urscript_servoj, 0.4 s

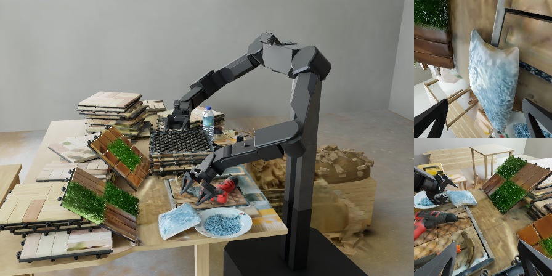R joints -42 44 65 -84 -53 20 1, 492 -113 231, 51 82 -28, 85 -53 0, 72. L joints 43 -38 -71 74 -5 -16 -44, 538 266 92, 69 14 -71, -72 -2 -70, 85. Camera 984 1687 878, -32 -88 -34, -94 34 0
servoj([-0.7315, 0.7639, 1.1412, -1.4680, -0.9212, 0.3577, 0.0186]) # right
rq_move(71) # right
servoj([0.7447, -0.6563, -1.2462, 1.2964, -0.0917, -0.2777, -0.7677]) # left
rq_move(39) # left

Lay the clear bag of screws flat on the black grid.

rq_move(70) # right
servoj([0.7124, -0.6365, -1.2528, 1.2672, -0.1405, -0.2069, -0.7826]) # left
rq_move(37) # left
